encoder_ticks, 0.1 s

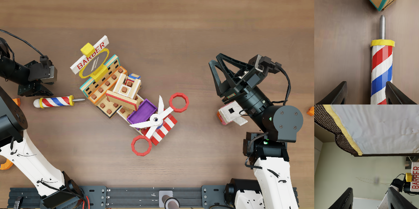R joints -4 54 28 42 -45 110, 301 -146 347, 72 66 20, 6 23 -97, 38. L joints 27 126 99 -81 24 113, 343 344 71, -7 -49 -87, -98 -11 14, 41. Camera 32 -2 896, 29 -1 -96, 0 -100 1
2004,2657,2368,2529,1533,3299,38,2355,3480,3174,1124,2323,3330,41

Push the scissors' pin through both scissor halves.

2004,2657,2368,2529,1533,3299,38,2340,3494,3157,1093,2306,3318,42
